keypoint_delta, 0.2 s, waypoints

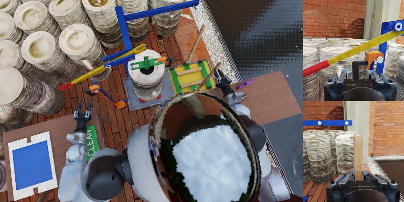R 394 942 421, -23 23 95, 97 0 24, 18. L -385 944 227, 1 12 99, 100 -6 0, 43. Camera 1474, 0 97 23, 100 0 0

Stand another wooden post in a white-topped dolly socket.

R501507499518501504483501496 L501499500504501500495502500
